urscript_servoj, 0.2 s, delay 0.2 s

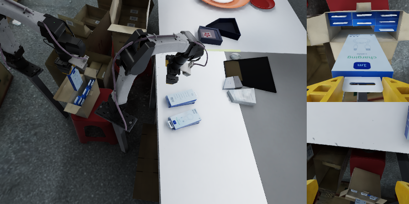R joints -32 110 91 -80 -15 27, 301 -446 127, 3 30 -95, -87 -47 -17, 86. L joints -77 105 85 -74 1 1, 75 -7 119, -2 5 -100, -97 -22 1, 40. Camera -275 -604 865, 46 17 -87, 47 -88 7
servoj([-0.5613, 1.9143, 1.5959, -1.3982, -0.2651, 0.4755]) # right
rq_move(22) # right
servoj([-1.3381, 1.8303, 1.4854, -1.2833, 0.0167, 0.0175]) # left
rq_move(147) # left

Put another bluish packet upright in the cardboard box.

servoj([-0.7539, 2.0139, 1.7785, -1.3627, -0.0155, 0.1977]) # right
rq_move(19) # right
servoj([-1.3462, 1.8345, 1.4667, -1.2657, 0.0096, 0.0096]) # left
rq_move(161) # left
